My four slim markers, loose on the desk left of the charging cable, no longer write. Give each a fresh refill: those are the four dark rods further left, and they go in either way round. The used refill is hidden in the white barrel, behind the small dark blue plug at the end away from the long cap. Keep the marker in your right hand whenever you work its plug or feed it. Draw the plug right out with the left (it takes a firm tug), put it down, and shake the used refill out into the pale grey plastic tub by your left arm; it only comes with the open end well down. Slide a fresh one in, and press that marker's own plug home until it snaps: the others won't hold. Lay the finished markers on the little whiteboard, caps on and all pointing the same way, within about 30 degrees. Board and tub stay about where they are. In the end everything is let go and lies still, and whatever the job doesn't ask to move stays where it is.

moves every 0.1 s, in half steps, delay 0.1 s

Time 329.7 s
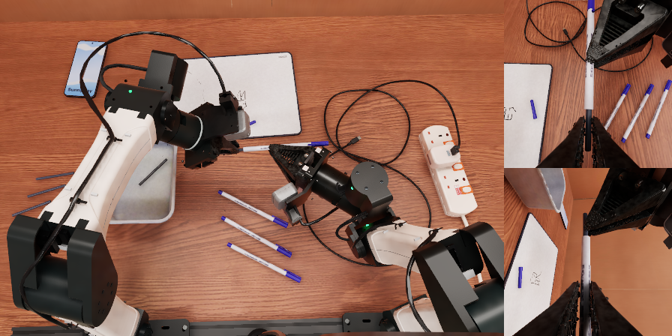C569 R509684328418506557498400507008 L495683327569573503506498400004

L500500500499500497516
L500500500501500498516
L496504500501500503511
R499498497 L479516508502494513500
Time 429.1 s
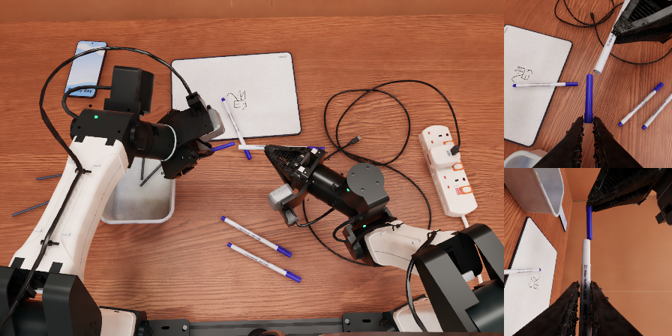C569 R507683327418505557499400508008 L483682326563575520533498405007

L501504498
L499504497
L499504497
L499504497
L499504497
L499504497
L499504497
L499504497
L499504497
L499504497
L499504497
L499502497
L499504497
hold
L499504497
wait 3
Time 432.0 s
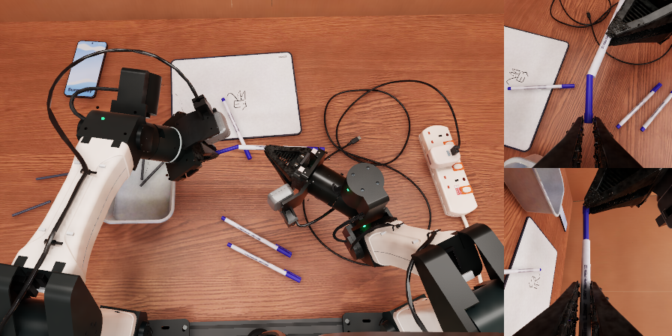C569 R507683327418505557499400508008 L485683325563576518531497405007

L510494494
L511494493
L514494492
L511494493
L509494493
L506494494
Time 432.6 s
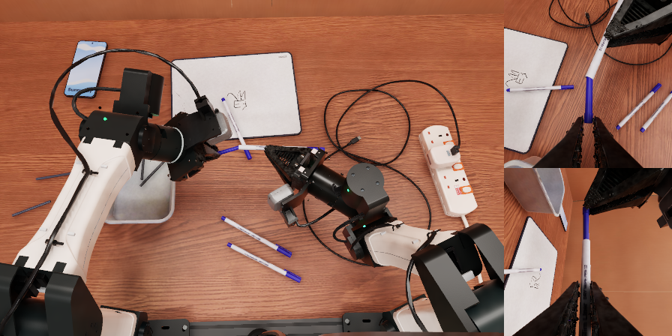C569 R507683327418506557499400508008 L486683325563576518530498405007

L506494494
L507494492
L506494494
L506494494
L506494494
L506494494
L506494494
L505494496
L507494497
L507494497
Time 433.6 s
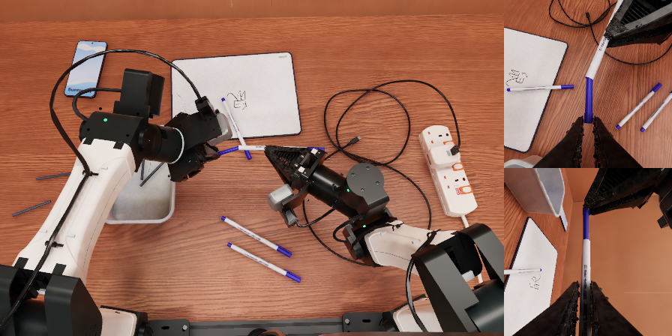C569 R507683327418505557499400508008 L486683325562576518530498405007

L507494497
L507494497
L507494497
L507496497
L507494497
L504496498
L503496502501514498500
L503498507501524498500
L505498515502536497500
R501498505 L507500523503542495500
R501498505 L509500524504546493500
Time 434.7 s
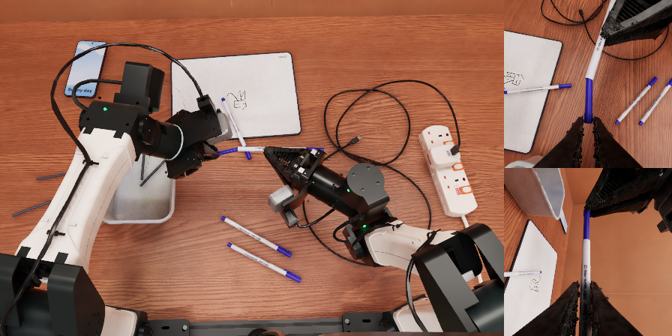C569 R507683326417505555499400508008 L485683325562578511522497403007

R503498507 L509500524507548492500
R503498507 L511500525507544492500
R501498505 L512500523508540491500
R501500505 L518500517508528491500
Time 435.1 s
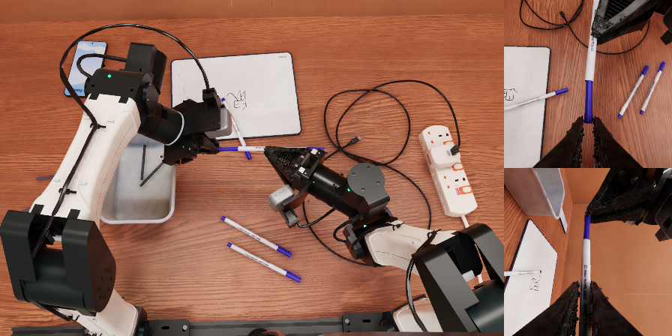C569 R507683326417505555499400508008 L486682327563577497502495400007

R503500507 L521502515508516491500
R503500507 L519502511506504494500
R503500507 L527502509
R502500504 L531502502
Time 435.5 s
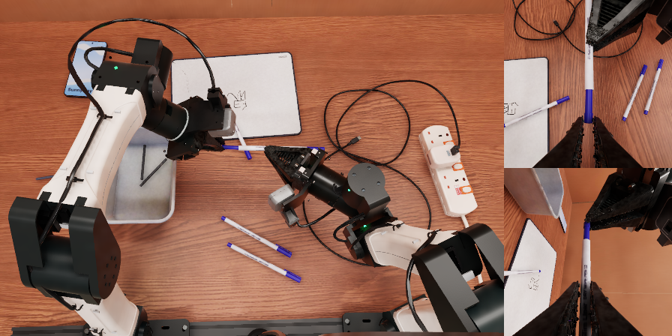C569 R507683327417505556499400508008 L489682328565576495494499400006

L529502499
R497502498 L529498494494498494500
R495502497 L532496493494498494500
R487500487500492500500 L536490486493502489500
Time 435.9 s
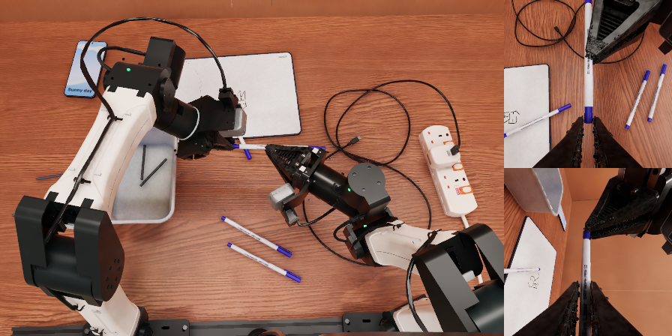C569 R508683327418505557499400508008 L493682328566575495493500400007

R478500478500486500500 L545484480491506483500
R472498469500480500500 L552478475493510477500
R468498464502478501500 L559472472492512474500
R464496462502476501500 L564468471491512472500
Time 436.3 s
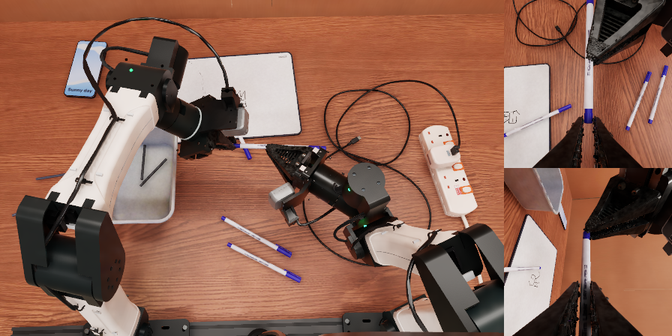C569 R508683327418505557499400508008 L494683328565576496494499400007

R462496459502474501500 L563466472493514468500
R463496460502474501500 L561466471493514468500
R463496460502474501500 L561466471493514468500
R473498470502482501500 L547474476494510475500
R482498480502488501500 L534482483494506483500
R482500480500488500500 L534482483494506483500
R487500487500492500500 L523488488495504488500
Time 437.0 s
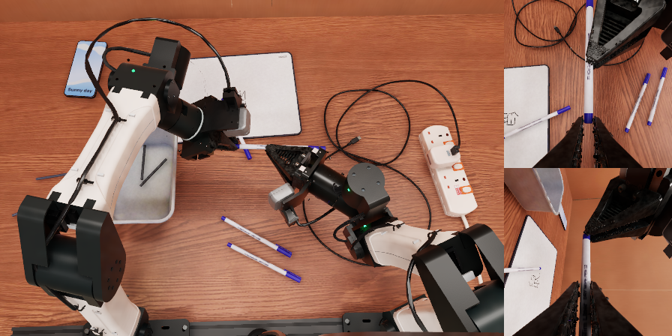C569 R508683327418505557499400508008 L494683328565575495495499400007

R492498493502496501500 L515492490498504492500
R497498498502498501500 L509496493499502495500
R498500499500500500500 L505498496498502496500
L502498497498498499500
L498498499
R500498500 L493502500499496502500
R502498504502502501500 L487504502500494504500
R504498505 L483506506500494507500
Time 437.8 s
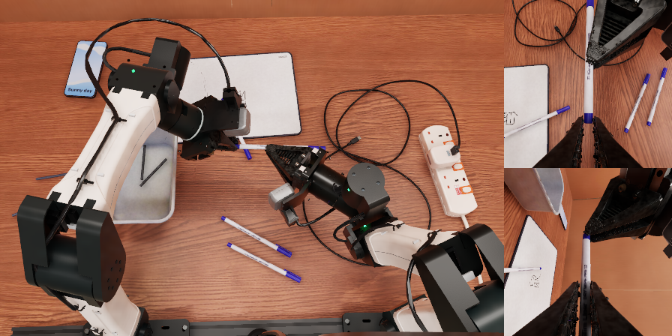C569 R508683327418506557499400508008 L494683328565575495495498400007

R504498505 L483506506500494507500
R504498505 L483506506500494507500
R502498504 L483506506500496507500
L484506504500496507500
L484506507501496505500
L484506507503496507500
L484506507500496507500
L484508504500496507500
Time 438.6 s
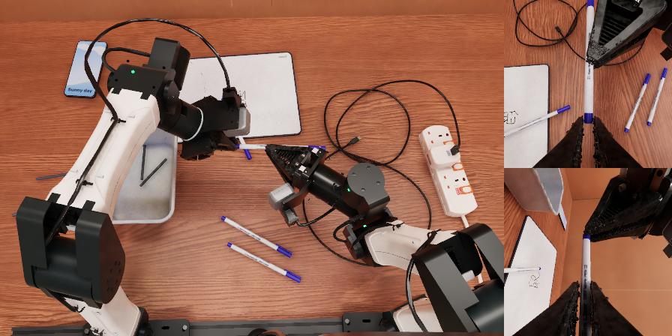C569 R508683327418505557499400508008 L494683328565576496496499400007

L487508506501496505500
L487506506501496505500
L486506503500496504500
L489506503
L492506502
R502498504 L492506502
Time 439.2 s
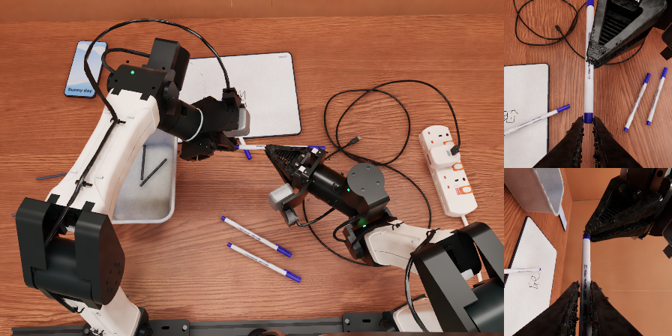C569 R507683327418505557499400508008 L494683328565576496496498400007

R502498504 L493504503
R502498504 L493504503
R502498504 L493504503
R502498504 L493504503
R502498504 L493504503
R502498504 L496504502
R502498504 L496502502
R502498504 L496502502
L496504502
L496502502
L496502502
L496502502
L496502502
R498498499 L505498499499502497500
R494498494500498500500 L512494495499504495500
R496498495 L512496495499504495518
R496498495 L514496497499504495518
R493498491 L515494495500504493510
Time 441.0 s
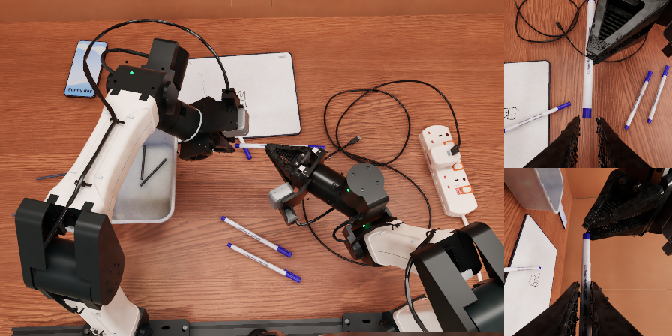C569 R508683328420505559499400508008 L492683328563577497497499400018

R487500483500490500500 L523490493499506490500
R483498481500486500500 L524488491497506489500
R483498478500484500500 L526486492498506487500
R483498478500486500500 L514486492500502488500
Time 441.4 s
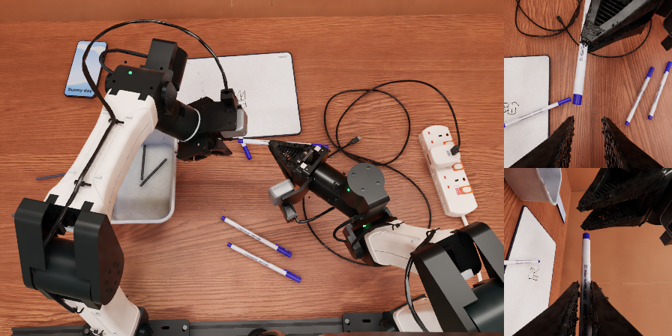C569 R509683329422505562499400507008 L492684328562579497498498400023

R485498482500486500500 L500488493499500490500
R488502493495492501500 L467492490500492493500
R491504504492496502500 L441492490501486494500
R490510529480502507500 L432490490505484496500
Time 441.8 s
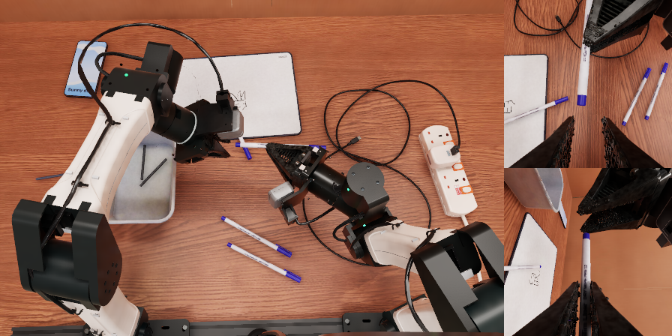C569 R508683328419505559499400508008 L489685327563577498501496400023

R489520547468506511500 L439490489505488496500
R488532563457512514500 L461490491504494498500
R490540568450514514500 L475492495504496498500
R492540572449516516500 L491492495
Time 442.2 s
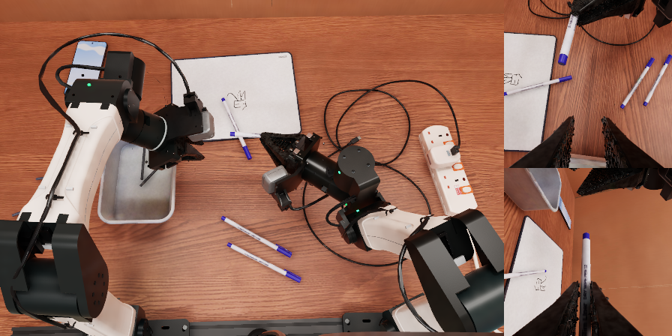C569 R505685335419511558504403523008 L478684327563578504510497401023

R496536577449520519500 L499492495
R500538579448522518500 L502492497
R500540579448522518500 L502492497
R500538579448522518500 L502492497
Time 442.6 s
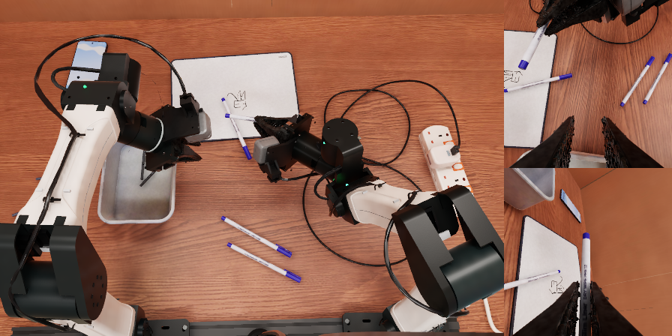C569 R502690346422520559513413547008 L477685326563578504510497401023

R500540579448522518500 L502492497
R498540578448522518500 L503492499
R498542578448522518500 L503496499
R498542578448522518500 L503498499
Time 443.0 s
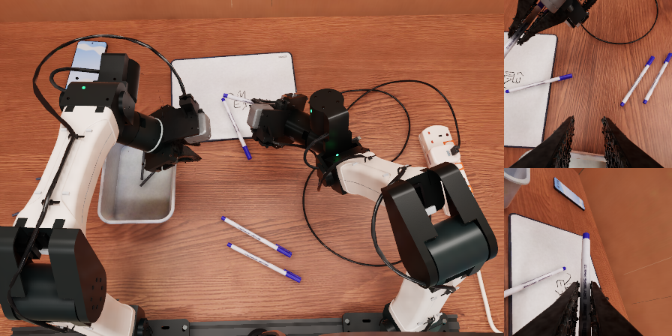C569 R500694358426531559524430567008 L477684326563577505510498401023

R498542578449520519500
R497542575449520519500
R497544572449520519500
R493544570448518518500
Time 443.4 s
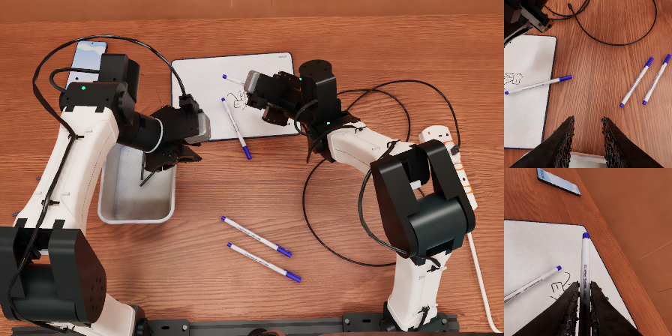C569 R499699371429541557536452580008 L477684326564577505510498400023

R491544569449516519500
R491542569451516520500
R492544565452514518500
R493548554458512517500
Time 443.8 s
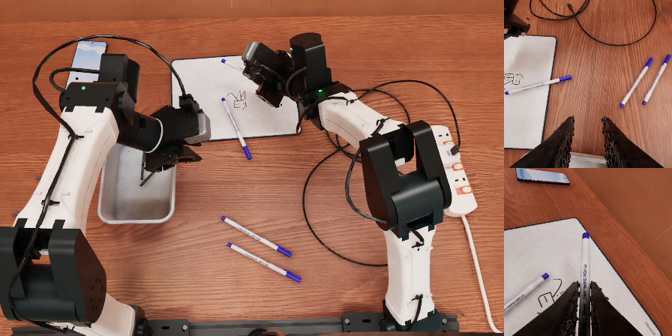C569 R497703382431550552547476585008 L477684326564577505510498400023

R494548545463510515500
R494562534470508512500
R496572526473508510500
R499566513478504506500
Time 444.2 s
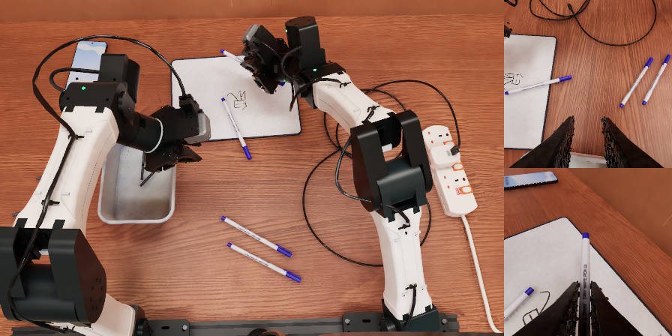C569 R496708391430553548553493585008 L477684326564577505510498400023

R502566504484502504500
R503558502492502502500
R504556500
R507554497493500500500
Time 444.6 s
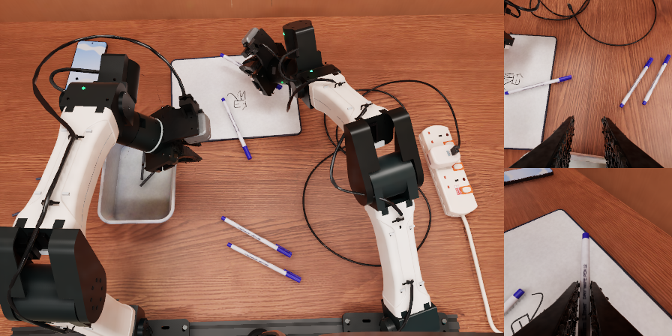C569 R495713392429554546554499584008 L477684326564577505510498400023

R507562492491500499500
R507564492489500498500
R508564491489500498500
R508560491489500498500
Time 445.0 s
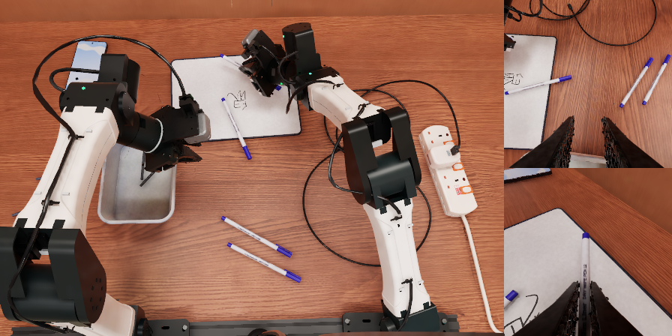C569 R495716393429553547554499584008 L477684326564577505510498400023

R508558491492500498500
R507558492494500499500
R508558491492500498500
R510560487489500498500
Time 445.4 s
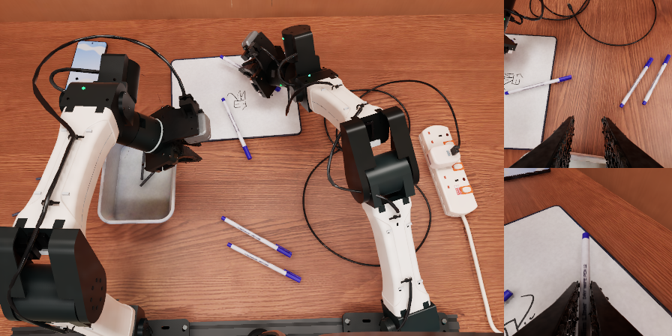C569 R495717393429552547554498584008 L477684326564577505510498400023

R510556487489500498500
R510554487489500498500
R510552487489500498500
R510552487490500497500
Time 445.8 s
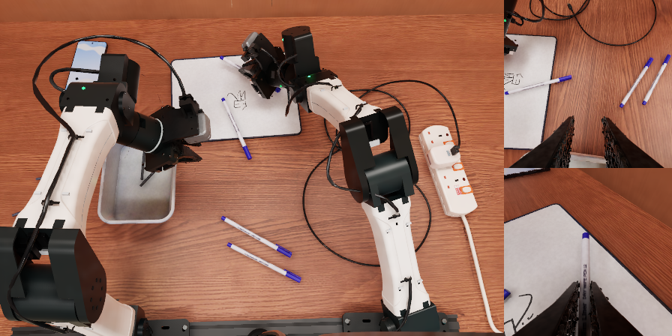C569 R495718393429553547554499584008 L477684326564577505510498400023

R508546486490500497500
R506532490494500499500
R501514494
R500510496
